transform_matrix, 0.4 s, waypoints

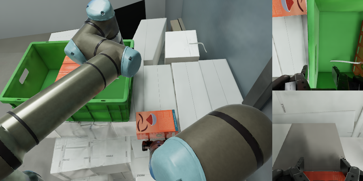R 355 3 -2, 63 6 -78, -9 100 -1, 74. L 590 163 289, 27 -1 -96, 0 100 -1, 52. Camera 5 -5 874, 59 12 -80, 8 -99 -10
right matrix: -0.774 -0.095 0.626 0.355 -0.077 0.995 0.055 0.003 -0.628 -0.005 -0.778 -0.002; gripper: 0.074
left matrix: -0.963 -0.003 0.268 0.590 -0.006 1.000 -0.009 0.163 -0.268 -0.010 -0.963 0.289; gripper: 0.052

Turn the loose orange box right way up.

right matrix: -0.848 -0.097 0.521 0.365 -0.084 0.995 0.050 0.003 -0.524 -0.001 -0.852 0.035
left matrix: -0.938 -0.001 0.347 0.499 -0.006 1.000 -0.012 0.260 -0.347 -0.013 -0.938 0.345; gripper: 0.053
